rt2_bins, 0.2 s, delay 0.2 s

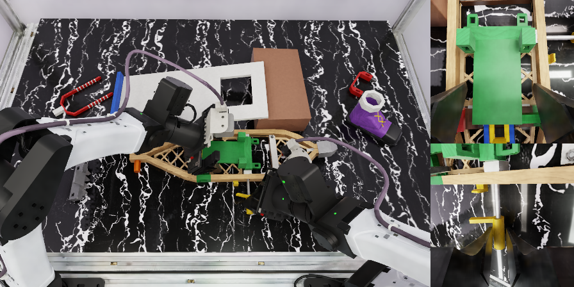R 193 -106 23, 48 45 -75, -4 -84 -53, 15. L 313 -28 35, -1 -83 -56, -100 1 0, 83. Camera -10 -11 724, 45 -1 -89, 0 -100 1

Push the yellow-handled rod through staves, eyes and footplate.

0 134 128 130 129 125 127 222 128 128 128 128 128 128 6
